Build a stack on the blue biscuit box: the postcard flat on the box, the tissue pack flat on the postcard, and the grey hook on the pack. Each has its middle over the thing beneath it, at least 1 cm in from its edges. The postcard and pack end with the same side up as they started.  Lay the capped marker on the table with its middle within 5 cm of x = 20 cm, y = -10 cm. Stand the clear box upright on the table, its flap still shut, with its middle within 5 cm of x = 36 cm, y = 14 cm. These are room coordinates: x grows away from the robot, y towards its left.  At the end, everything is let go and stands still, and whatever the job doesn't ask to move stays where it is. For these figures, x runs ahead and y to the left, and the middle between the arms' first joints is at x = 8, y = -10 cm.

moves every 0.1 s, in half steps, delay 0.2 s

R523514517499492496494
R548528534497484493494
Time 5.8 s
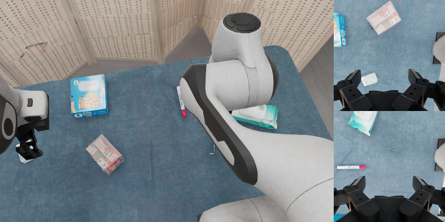C564 R536681340500600496517496401085e557593227 L412681316500600497520497402085e436594202

R584552561494472489487
R610572583491464486491
R628586596485460483484
R632592605481458482490
R633592610479456482484
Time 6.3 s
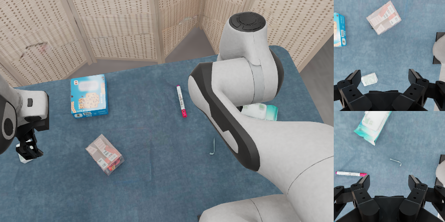C564 R547685347507600497529495404068e556590234 L412681316500600497520497402085e436594202

R631592611479456482491
R633592612479454484484
R633592612479454484491
R635594612477456483484
R637594613477456483491
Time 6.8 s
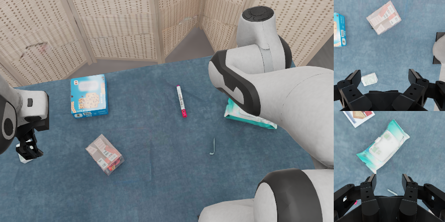C564 R570700363519598491551482416044e555586261 L412681316500600497520497402085e436594202

R637594613475456483490
R637596613475456483500
R639596613475456483500
R638596615474456485500
R630592607474460487500
